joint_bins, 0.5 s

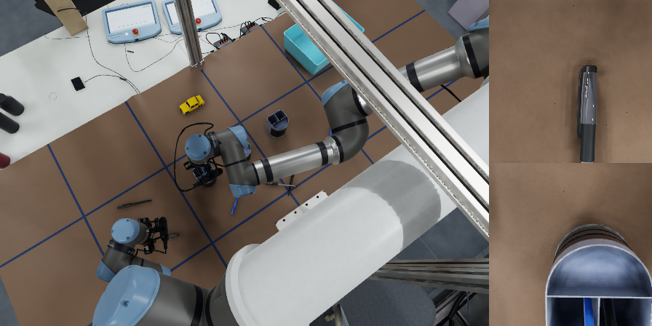R joints 24 -2 45 -88 94 -105, 478 256 173, 21 -1 -98, 4 100 -1, 7. L joints -46 -75 -106 -126 -121 56, 351 578 63, 0 0 -100, -92 38 1, 32. Camera 61 329 1361, 25 -17 -95, -56 -83 0

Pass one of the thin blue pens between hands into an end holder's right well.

126 127 120 137 126 130 1 138 123 137 119 135 120 93
